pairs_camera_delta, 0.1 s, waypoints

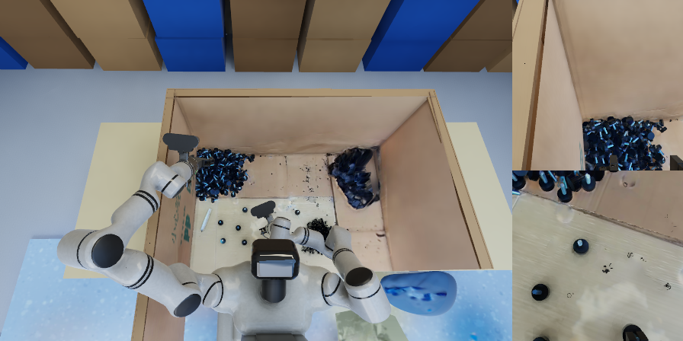R 54 257 1163, -8 20 98, 92 -35 15, 5. L -198 -43 939, 5 -22 97, 99 11 -3, 62. Camera 1237, 2 -37 -93

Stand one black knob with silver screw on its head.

R: position x=-70 y=+7 z=-8 rotation rx=+0.4 ry=+2.7 rz=+8.1 grip=-5 | L: position x=+1 y=+0 z=+0 rotation rx=-0.2 ry=+0.0 rz=+0.1
